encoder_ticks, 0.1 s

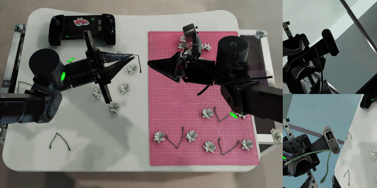R joints 13 103 48 37 -58 52, 369 -47 213, 26 95 -17, 31 -25 -92, 22. L joints -21 110 47 65 50 -140, 373 9 241, 33 -95 2, 72 26 65, 3. Camera 0 -4 845, 42 -2 -91, -2 -100 1
2199,3224,2592,2474,1383,2642,22,1809,3300,2582,2788,2614,455,3

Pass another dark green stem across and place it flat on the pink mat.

2229,3255,2627,2452,1410,2641,22,1809,3300,2582,2788,2614,455,0
